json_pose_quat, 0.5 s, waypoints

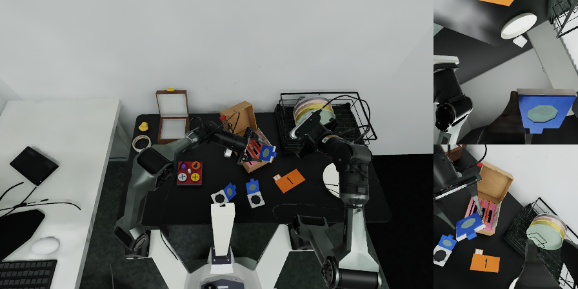R 243 -275 440, 74 13 -66, 52 -74 43, 29. L 275 -169 268, -20 -90 -38, 83 -36 42, 61. Camera -167 10 1078, 51 -2 -86, -5 -100 -1
{"right": {"position": [0.243, -0.275, 0.440], "rotation": [0.088, 0.842, 0.351, 0.401], "gripper": 0.029}, "left": {"position": [0.275, -0.169, 0.268], "rotation": [0.439, 0.751, 0.356, -0.342], "gripper": 0.061}}

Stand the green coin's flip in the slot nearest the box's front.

{"right": {"position": [0.219, -0.213, 0.336], "rotation": [0.060, 0.759, 0.576, 0.297], "gripper": 0.030}, "left": {"position": [0.275, -0.168, 0.268], "gripper": 0.051}}
